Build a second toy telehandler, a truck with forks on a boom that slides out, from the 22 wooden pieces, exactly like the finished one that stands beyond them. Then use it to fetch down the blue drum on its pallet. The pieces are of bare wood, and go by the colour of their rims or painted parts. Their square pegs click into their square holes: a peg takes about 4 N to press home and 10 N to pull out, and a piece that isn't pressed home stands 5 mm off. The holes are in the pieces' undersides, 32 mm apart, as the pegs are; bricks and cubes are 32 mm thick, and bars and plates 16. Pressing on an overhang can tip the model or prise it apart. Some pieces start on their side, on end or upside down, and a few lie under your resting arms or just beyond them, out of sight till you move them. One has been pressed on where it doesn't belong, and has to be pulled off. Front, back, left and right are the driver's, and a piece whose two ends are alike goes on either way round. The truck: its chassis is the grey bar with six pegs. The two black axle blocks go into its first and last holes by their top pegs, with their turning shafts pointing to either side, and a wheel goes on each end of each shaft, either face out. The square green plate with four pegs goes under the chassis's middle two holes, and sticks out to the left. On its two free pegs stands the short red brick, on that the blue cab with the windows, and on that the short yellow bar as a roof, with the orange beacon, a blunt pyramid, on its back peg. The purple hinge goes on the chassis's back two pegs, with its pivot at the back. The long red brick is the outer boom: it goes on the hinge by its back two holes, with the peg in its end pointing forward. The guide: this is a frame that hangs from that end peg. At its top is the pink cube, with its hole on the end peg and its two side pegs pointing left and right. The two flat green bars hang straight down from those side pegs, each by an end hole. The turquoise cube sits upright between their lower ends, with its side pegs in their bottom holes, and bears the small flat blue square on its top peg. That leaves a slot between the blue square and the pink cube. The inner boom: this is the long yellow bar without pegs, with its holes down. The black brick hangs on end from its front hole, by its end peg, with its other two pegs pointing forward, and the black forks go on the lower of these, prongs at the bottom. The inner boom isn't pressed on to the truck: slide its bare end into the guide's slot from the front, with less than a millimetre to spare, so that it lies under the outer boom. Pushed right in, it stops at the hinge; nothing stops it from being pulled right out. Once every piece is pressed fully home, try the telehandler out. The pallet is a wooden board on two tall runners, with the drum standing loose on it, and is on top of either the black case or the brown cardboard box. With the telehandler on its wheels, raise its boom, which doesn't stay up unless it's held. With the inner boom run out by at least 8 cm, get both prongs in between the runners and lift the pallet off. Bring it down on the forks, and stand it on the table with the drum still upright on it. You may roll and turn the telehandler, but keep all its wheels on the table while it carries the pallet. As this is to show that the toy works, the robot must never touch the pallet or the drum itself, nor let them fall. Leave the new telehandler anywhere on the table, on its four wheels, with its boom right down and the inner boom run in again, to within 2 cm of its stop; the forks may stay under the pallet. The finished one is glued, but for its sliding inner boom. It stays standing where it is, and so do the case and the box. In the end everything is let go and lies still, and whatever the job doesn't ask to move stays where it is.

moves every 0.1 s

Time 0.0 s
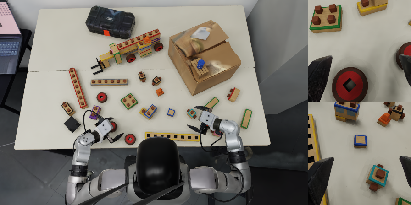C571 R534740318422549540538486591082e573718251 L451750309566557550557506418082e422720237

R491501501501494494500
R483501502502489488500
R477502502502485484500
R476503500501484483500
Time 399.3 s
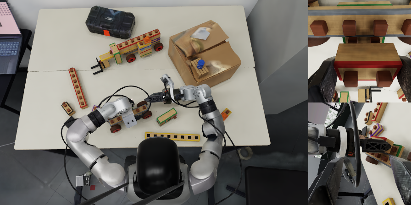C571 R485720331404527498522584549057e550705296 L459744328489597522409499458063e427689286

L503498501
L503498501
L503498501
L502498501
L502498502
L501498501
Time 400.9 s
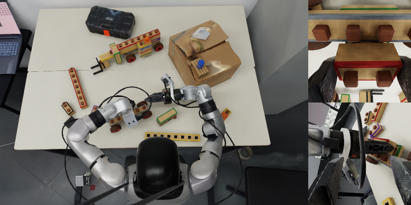C571 R485720331404527498522584549057e550705296 L460746329491597523410501457063e428690287

L499508499
L498509499
L498508498
L498506498
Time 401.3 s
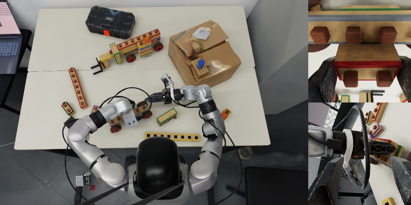C571 R485720331404527498522584549057e550705296 L460747329491597523410501457063e428690287

L498505498
L498505498
L498505498
L498505498
L499504498
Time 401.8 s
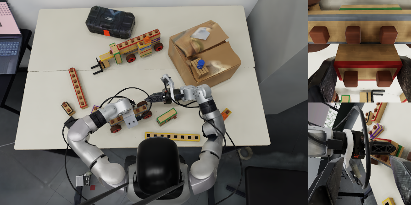C571 R485720331404527498522584549057e550705296 L460747329490597524409501458063e428690287

L499504498
L499504498
L499503498
L499500499
L499496499
L499496498
L499497498
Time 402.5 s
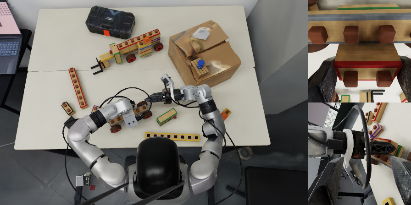C571 R485720331404527498522584549057e550705296 L459747329489597523409500458063e428690287

L499497499
L499497500
L500497500
L500497500
L500497500
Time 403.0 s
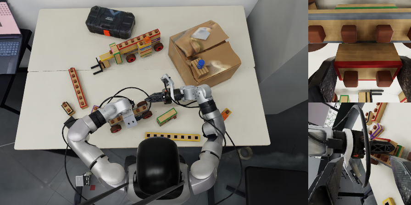C571 R485720331404527498522584549057e550705296 L459747329489597523410500457063e428690287

L500498501
L501498501
L501498501
L501498501
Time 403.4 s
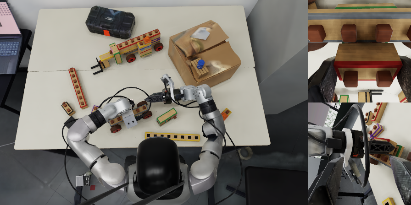C571 R485720331404527498522584549057e550705296 L459747329489597523410500457063e428690287

hold
hold
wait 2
L501501499500500501490
L501501498
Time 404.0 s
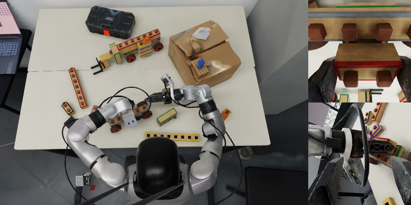C571 R485720331404527498522584549057e550705296 L459746329489597523410500457063e428690287

L501502498
L501503498
L500505499
L499508499
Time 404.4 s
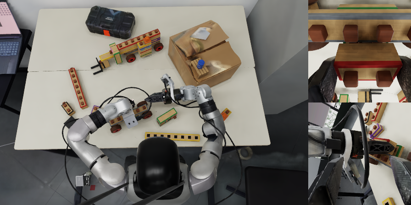C571 R485720331404527498522584549057e550705296 L459746329489597523410500457063e428690287

L499508498
L499506499
L500504499
L500504499
L500504499
